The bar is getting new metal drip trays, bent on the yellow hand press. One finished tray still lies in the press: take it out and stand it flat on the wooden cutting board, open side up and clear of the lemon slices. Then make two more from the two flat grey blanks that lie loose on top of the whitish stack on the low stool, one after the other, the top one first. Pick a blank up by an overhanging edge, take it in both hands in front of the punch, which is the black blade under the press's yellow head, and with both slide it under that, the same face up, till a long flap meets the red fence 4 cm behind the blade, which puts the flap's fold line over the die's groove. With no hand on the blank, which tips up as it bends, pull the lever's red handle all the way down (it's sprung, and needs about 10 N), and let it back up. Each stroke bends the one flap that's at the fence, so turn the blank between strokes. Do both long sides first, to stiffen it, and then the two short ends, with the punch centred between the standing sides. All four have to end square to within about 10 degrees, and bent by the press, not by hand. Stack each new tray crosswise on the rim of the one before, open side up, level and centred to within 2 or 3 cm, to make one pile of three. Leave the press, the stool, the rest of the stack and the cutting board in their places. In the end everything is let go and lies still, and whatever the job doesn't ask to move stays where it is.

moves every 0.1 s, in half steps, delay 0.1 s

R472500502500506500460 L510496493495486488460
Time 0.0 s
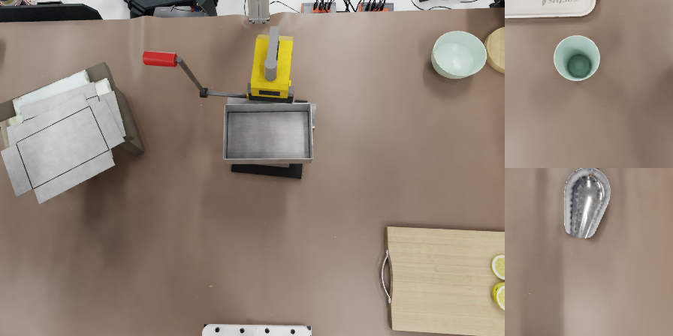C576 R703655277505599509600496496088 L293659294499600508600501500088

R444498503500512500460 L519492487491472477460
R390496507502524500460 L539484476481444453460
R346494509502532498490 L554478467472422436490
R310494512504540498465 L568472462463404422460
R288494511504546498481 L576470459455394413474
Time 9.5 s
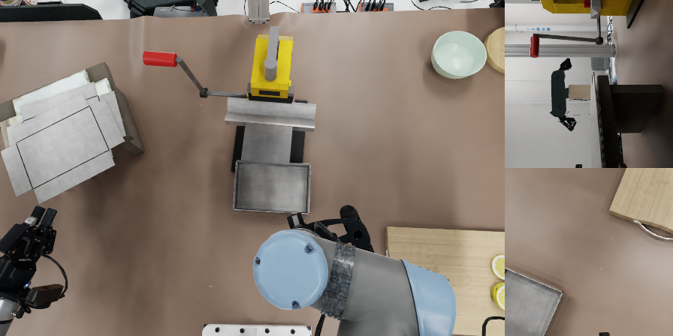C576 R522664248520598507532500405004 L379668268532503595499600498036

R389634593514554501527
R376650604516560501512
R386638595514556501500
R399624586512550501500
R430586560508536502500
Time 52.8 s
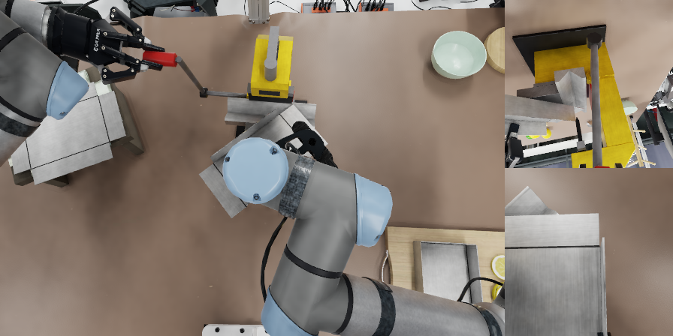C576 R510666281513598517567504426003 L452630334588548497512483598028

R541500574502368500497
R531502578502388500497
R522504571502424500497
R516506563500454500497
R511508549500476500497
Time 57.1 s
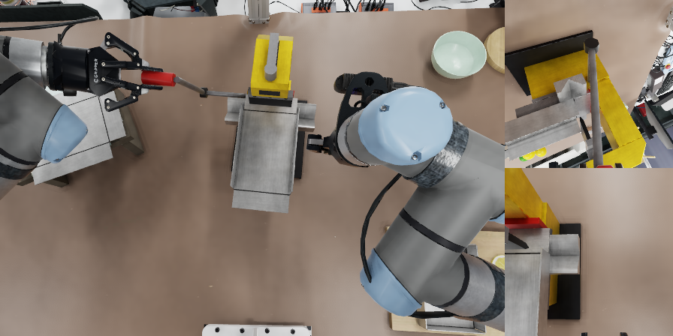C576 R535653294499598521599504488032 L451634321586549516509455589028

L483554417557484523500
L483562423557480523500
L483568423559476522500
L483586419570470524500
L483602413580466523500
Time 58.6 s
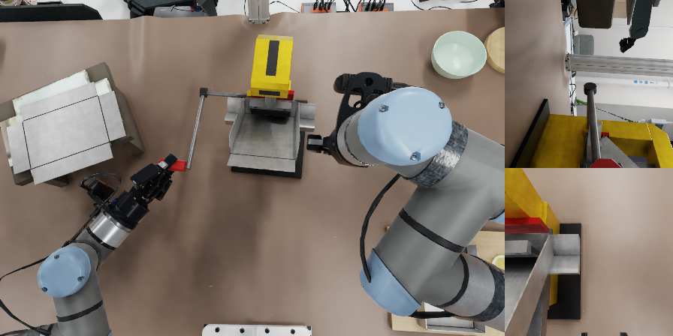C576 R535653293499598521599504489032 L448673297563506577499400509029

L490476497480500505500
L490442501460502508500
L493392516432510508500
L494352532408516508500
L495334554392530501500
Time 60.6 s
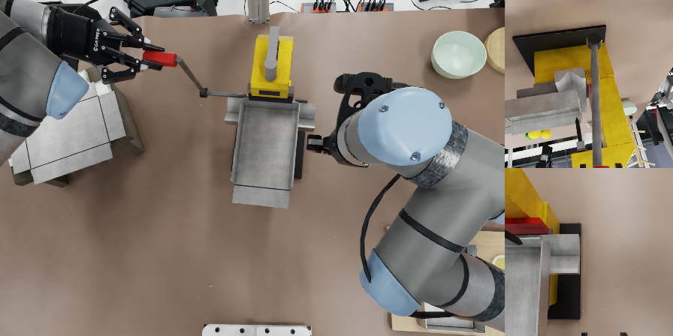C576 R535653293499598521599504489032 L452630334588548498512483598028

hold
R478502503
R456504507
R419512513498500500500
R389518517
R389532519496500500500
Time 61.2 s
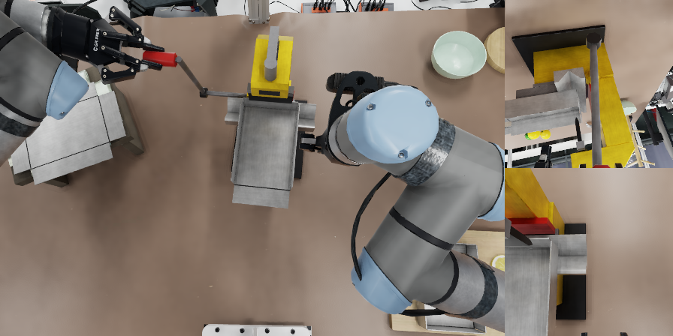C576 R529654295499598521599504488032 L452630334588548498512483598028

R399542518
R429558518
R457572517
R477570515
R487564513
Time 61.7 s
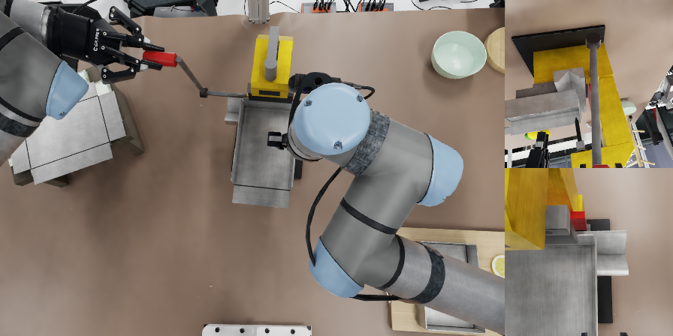C576 R518660297498598520599504488032 L452630334588548498512483598028

R493546508
R498532506
R498518502500500500468
R500508500500500500468
R500504500500500500468
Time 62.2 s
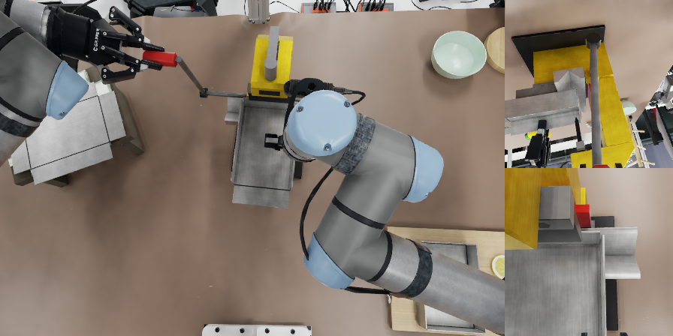C576 R517667299498598520599504488032 L452630334588548498512483598028

hold
R500502500500500500477
R500502500500500500493
hold
hold
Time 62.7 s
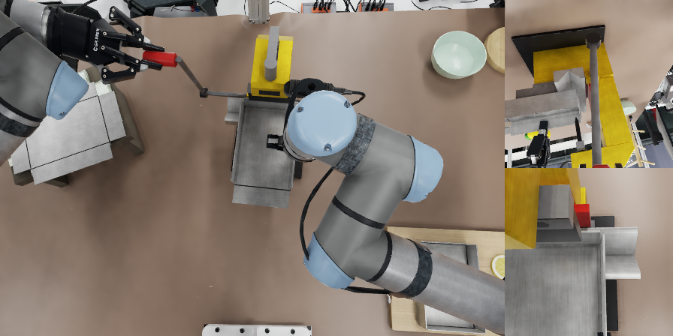C576 R517667299498598520599504488003 L452630334588548498512483598028

R499498490
R499496482
R493492454500518500497
R488488429500536500497
R476488409500574500497
R466490398500604500497
R454492403500632500497
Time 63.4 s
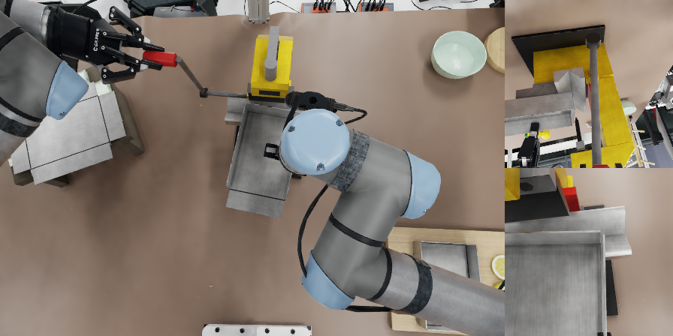C576 R516667291501598519596504474003 L452630334588548498512483598028

R442492411502648500497
R433492428502658500497
R428494444502662500497
R422494463502664500497
R416496475502666500497
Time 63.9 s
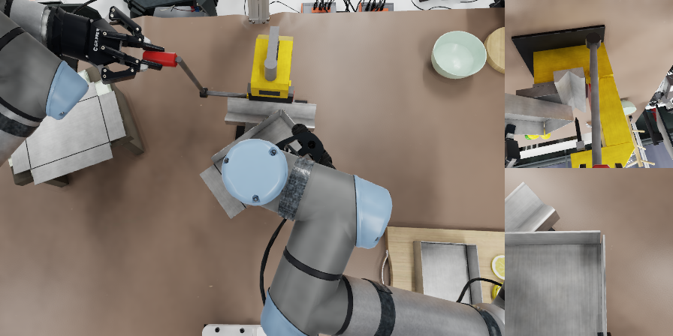C576 R507666279514598513552504415003 L452630334588548498512483598028

R413496493500666500497
R414496505500666500497
R417494523500666500497
R424492539500666498497
R433492554500666498497
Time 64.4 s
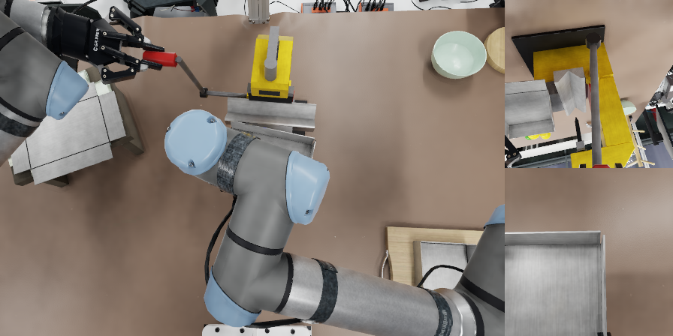C576 R495667277519598498468504405003 L452630334588548498512483598028

R440492564500666500497
R451492579500668500497
R461492591500670500497
R474492594500650500497
R484492595500630500497
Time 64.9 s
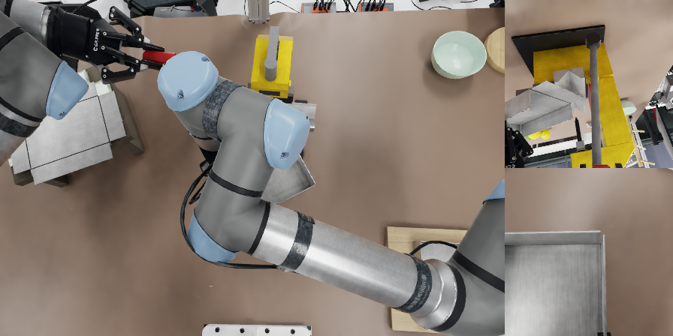C576 R486667287511598483407504464003 L452630334588548498512483598028

R493494585500590500497
R499494574500558500497
R502496558500532500497
R501496546500514500497
R500494532500506500497
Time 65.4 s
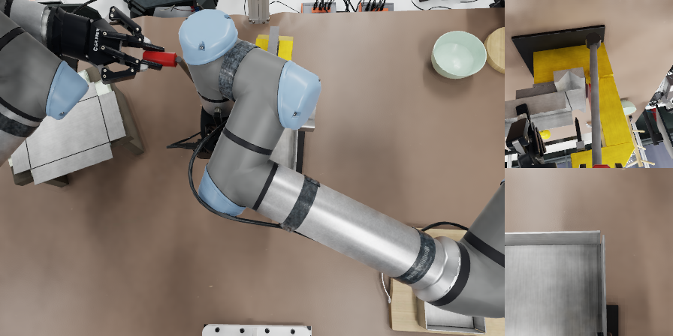C576 R485667298503598480401505509003 L452630334588548498512483598029

R501494522
R501494514
R500494508
R500494506
R500494506
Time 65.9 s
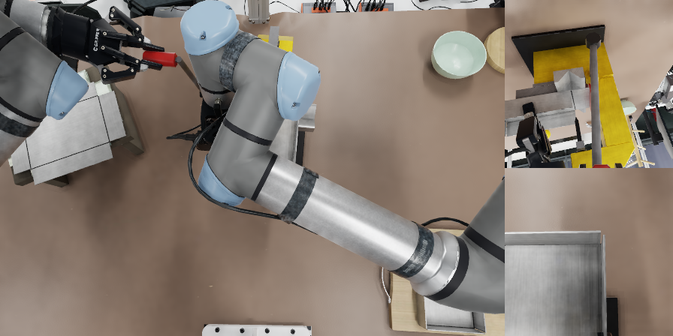C576 R486667301503598480401505511003 L452630334588548498512483598029

R500494504
R498494504
R498496502
hold
hold
hold
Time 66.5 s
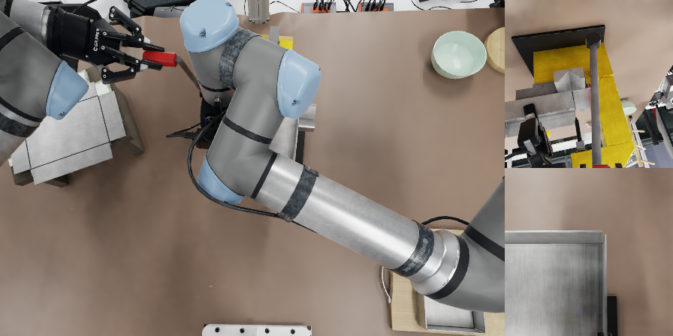C576 R485666302503598480401505511003 L452630334588548498512483598029

hold
hold
R502502500500500500529
R502502500500500500529
R500490496500500500529
R500476492500500500529
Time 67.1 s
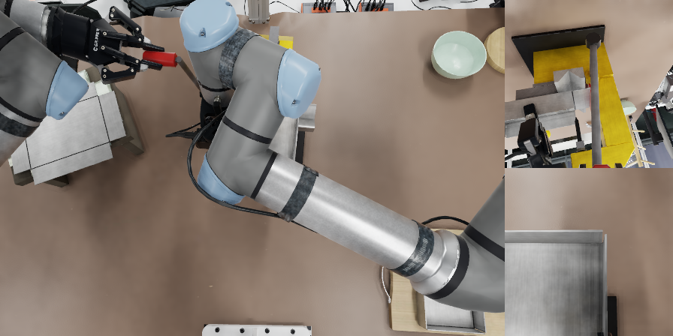C576 R485666302503598480401505511006 L452630334588548498512483598029

R499456480502500500522
R498438470502500500506
R498424442508500502500
R503416418514500503500
R507420381522500503500
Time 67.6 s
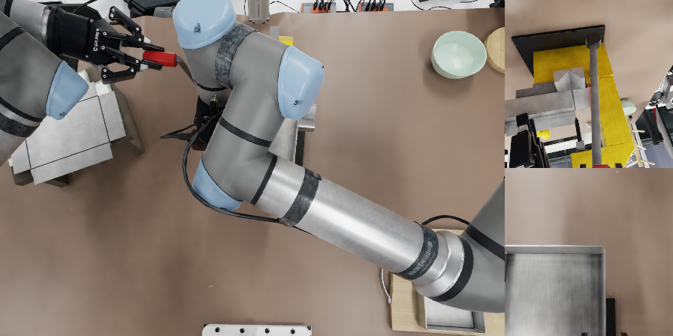C576 R485657298502598483401504511032 L452630334588548498512483598029

R509424349530500504500
R511436353530500504500
R512448367528500504500
R510464403518500503500
R506478438512500501500
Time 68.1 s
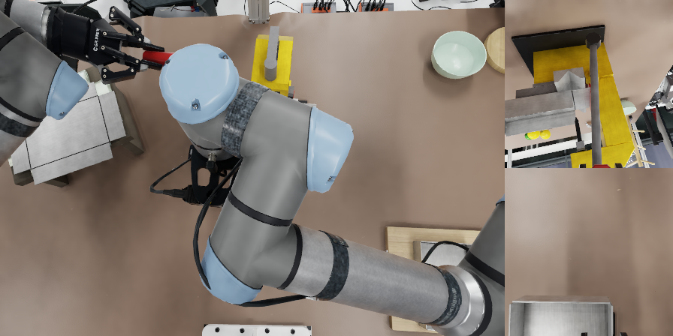C576 R486647279500600497401501511032 L452630334588548498512483598029

R504490464
R501498478
R501502486
R499502490
R500502492
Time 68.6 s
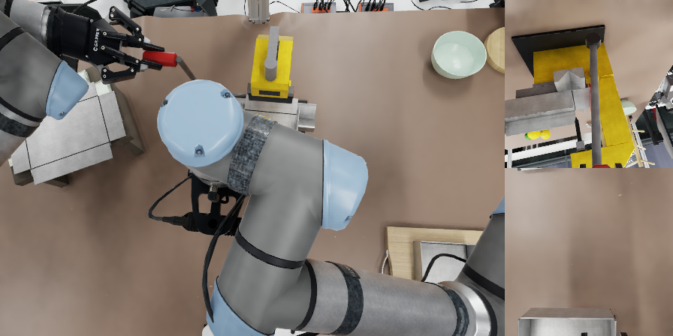C576 R487645275500600500401500511032 L452630334588548498512483598029

R500502496
hold
hold
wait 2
R504500500498484500500 L497508476512498501500
R510500499500468500500 L495514456526498500500
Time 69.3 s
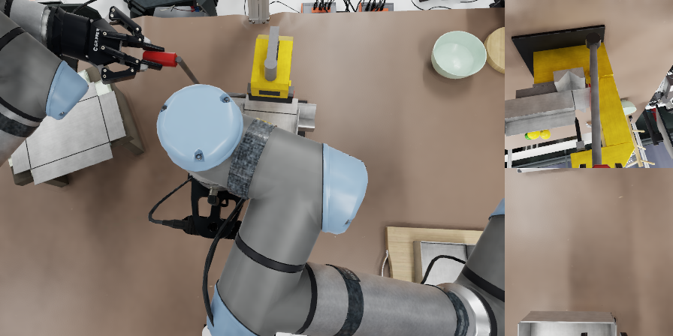C576 R487646274500600500401500511032 L452630334588548498512482598029

R520498499500438500500 L489530419549496507500
R528498498500412500500 L487544389567494512500
R534496496500394500500 L485554383573490518500
R538496496500382500500 L483558385573488520500
R540496496500376500500 L484556401565486522500
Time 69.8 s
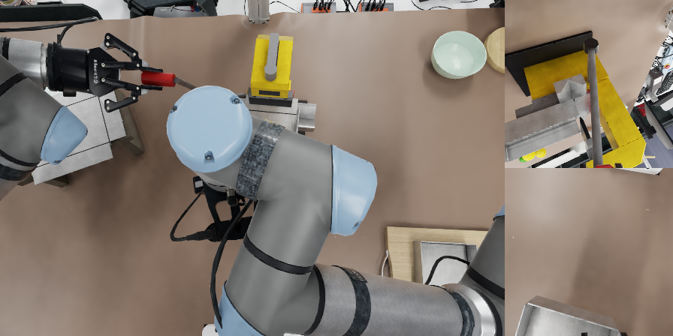C576 R490646273500600499403500477032 L451634323586549514509458590028

R540494496500372500500 L485554417557486521500
R542494495500370500500 L485562423555482521500
R542494495500370500500 L485570425559478522500
R542494495500368500500 L485586421567472522500
R542496495500368500500 L485602415577466521500
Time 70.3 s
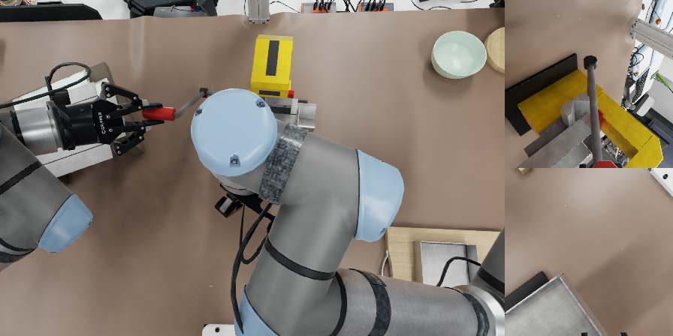C576 R495646272501600499438500422032 L449642311579549538507432573029

R542496497502370498500 L485616419581464519500
R540498500504372496500 L485626423585464515500
R540498504508372494500 L488628433583470507500
R541500508511370491500 L488632441582476503500
R541500510513370489500 L489624453572484498500
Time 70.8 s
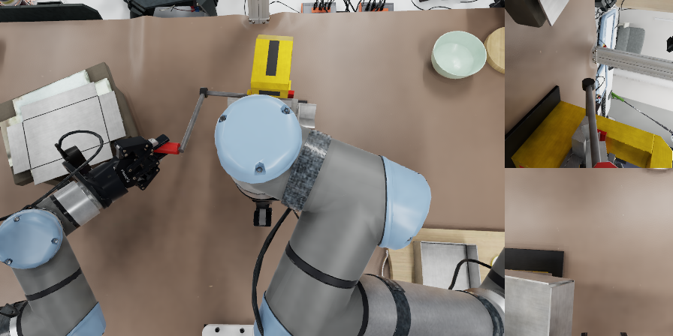C576 R502645271502600501501501400032 L448658301566531569503408538029

R541502508513368489500 L490614463562490496500
R541502508515368489500 L492588472546496497500
R541502508515368489500 L493566480532498498500
R539502508515370489500 L493538488516500499500
R539502508515372489500 L496518492504500502500
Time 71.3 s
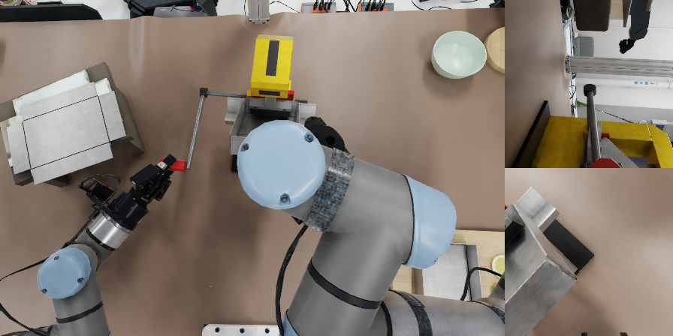C576 R508646273503599511570506429032 L448673296562506578500400507029

R535500508513380489500 L496476498480502503500
R533500508513386489500 L496444502460502504500
R526500506511410491500 L497392518430510504500
R520500505508430494500 L498352532406518504500
R512498503506458496500 L499334556390530497500
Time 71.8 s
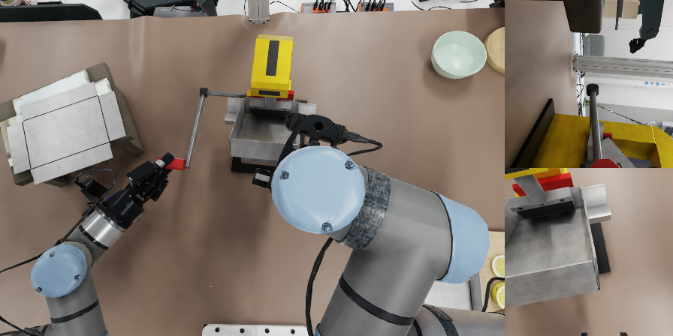C576 R513646274500598518597505475032 L448668297564517575503402520029

R506498502504478498500 L498326572379540491500
R502498502502490500500 L502338594377544482500
L505344612374546474500
L511360640370542468500
L514370663364538466500
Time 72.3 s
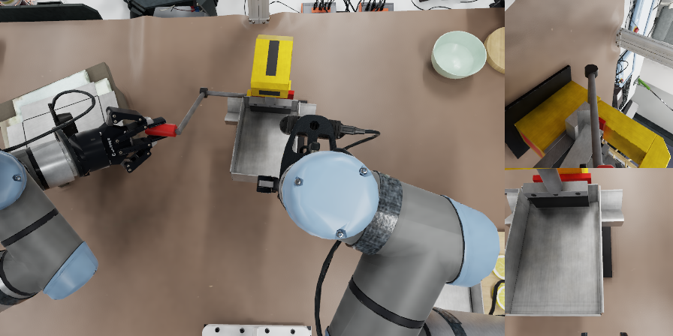C576 R514646274498598520599504488032 L450646309577546543506427568028

L512392660376530474500
L507416648391522483500
L499446608423514493500
L496468568452508499500
L496484536474504502500
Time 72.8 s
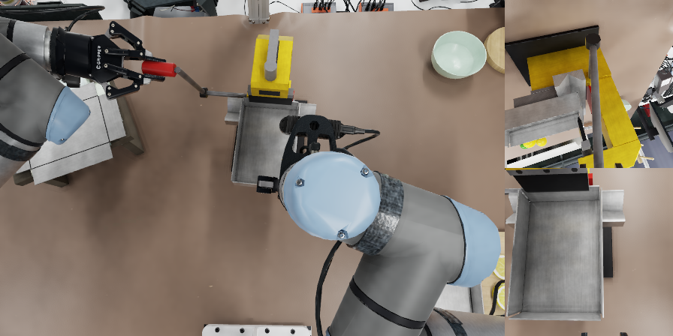C576 R514646274498598520599504489032 L453631331588548501511478597028

L497494518488502501500
L498498508494502500500
hold
hold
hold
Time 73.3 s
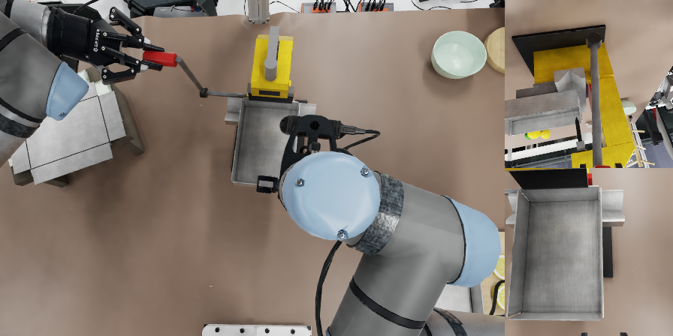C576 R514646274498598520599504489032 L452630334588548498512483598028

hold
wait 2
R503510524
R507520548
R512538591502500500500
R518554627
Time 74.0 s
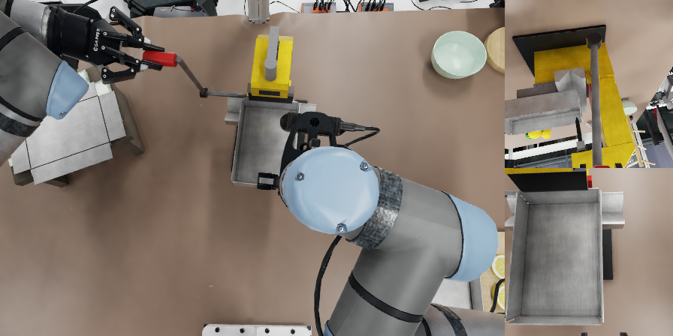C576 R514647276498598520599504489032 L452630334588548498512483598028

R520568633
R520576627504500500500
R514584597
R510588568
R507582544
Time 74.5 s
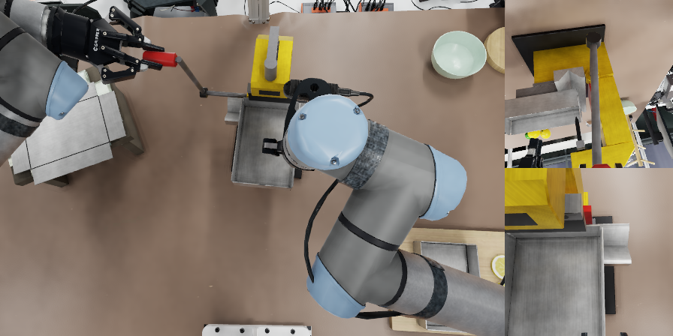C576 R516657294498598521599504489032 L452630334588548498512483598028

R504574528
R503554518
R500536508
R500522502498500500468
R500512498498500500468
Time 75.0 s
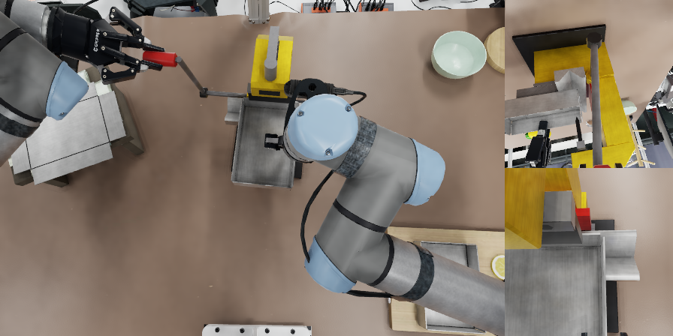C576 R517666299498598522599504489032 L452630333588548498512483598028

R500506498498500500468
R500504496
R500502498500500500477
R500502498500500500492
hold
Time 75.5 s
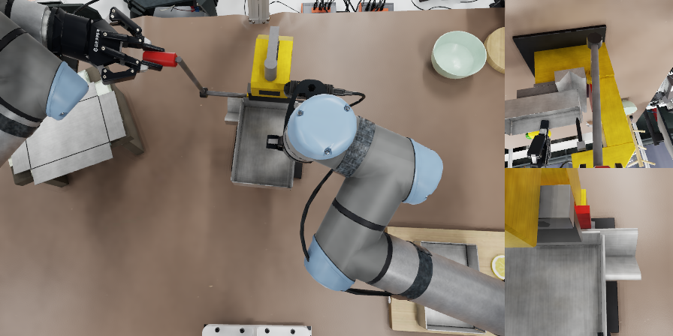C576 R517667299498598521599504488003 L452630333588548498512483598028

hold
R500498494 L498498500500500500521
R499494490 L496496500500500500521
R498490468 L482488499500500500521
R495486446 L466480500500500500521
